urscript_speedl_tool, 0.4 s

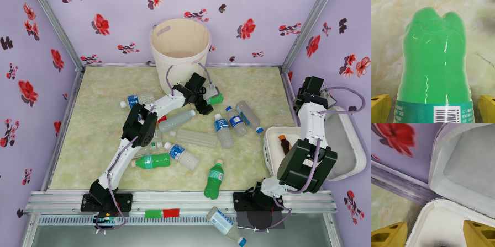R 518 768 468, 60 77 21, 42 -8 -90, 51. L 116 913 642, 55 76 34, 38 14 -91, 80. Camera 946, 1 87 49, 100 -1 0

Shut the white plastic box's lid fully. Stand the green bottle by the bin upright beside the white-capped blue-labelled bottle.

speedl(in_tool([0.051, -0.027, 0.071, -0.14, 0.39, 0.55]), a=5) # right
rq_move(116) # right
speedl(in_tool([0.000, 0.001, 0.000, 0.00, 0.00, 0.00]), a=5) # left
rq_move(37) # left
